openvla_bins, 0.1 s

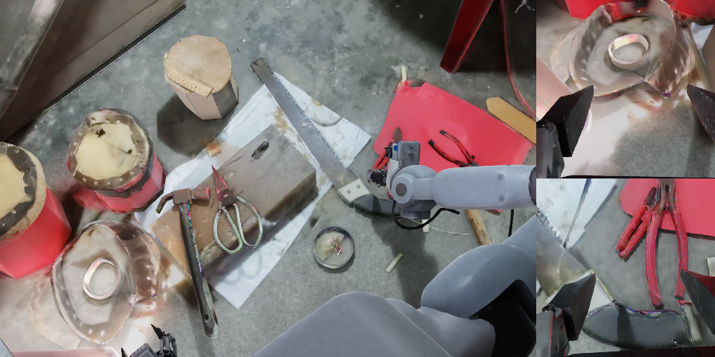R 295 -10 1440, 1 -10 100, 100 3 0, 71. L -271 334 1212, -51 -38 77, 77 -61 21, 74. Camera 1452, 0 -33 -95

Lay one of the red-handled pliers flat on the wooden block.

132 127 130 128 129 128 180 128 128 128 128 128 128 188
